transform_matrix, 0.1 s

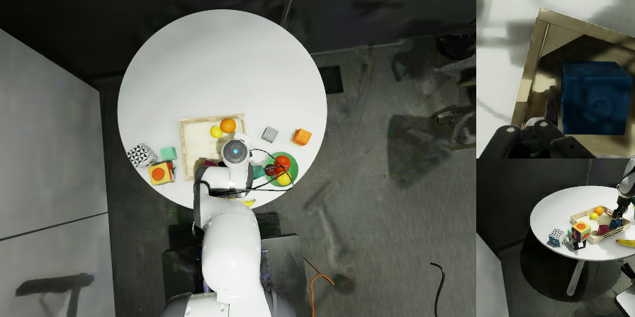R 546 -71 68, -1 0 -100, -28 96 1, 70. Camera 465 -69 1020, 10 -2 -100, -11 -99 1
matrix: -0.960 -0.280 -0.005 0.546 -0.280 0.960 0.005 -0.071 0.004 0.006 -1.000 0.068; gripper: 0.070

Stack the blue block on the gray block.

matrix: -0.962 -0.273 0.004 0.547 -0.273 0.962 0.004 -0.071 -0.005 0.003 -1.000 0.063
